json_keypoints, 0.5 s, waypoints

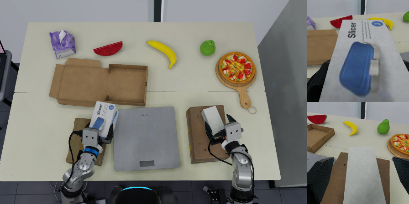R 322 -275 192, 92 26 -28, 27 -96 -1, 81. L 331 144 172, 93 -23 -29, -24 -97 2, 71. Camera 65 -31 1081, 36 -2 -93, -4 -100 0
{"right": {"points": [211.7, -306.5, 226.1, 308.9, -226.6, 192.8, 336.1, -323.7, 192.0]}, "left": {"points": [219.6, 171.8, 206.9, 320.3, 99.9, 172.9, 341.8, 188.4, 171.3]}}

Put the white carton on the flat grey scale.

{"right": {"points": [211.7, -306.5, 226.1, 308.8, -226.3, 192.7, 336.2, -323.9, 192.0]}, "left": {"points": [196.3, 73.6, 175.2, 302.8, 14.2, 141.4, 316.5, 93.4, 141.2]}}
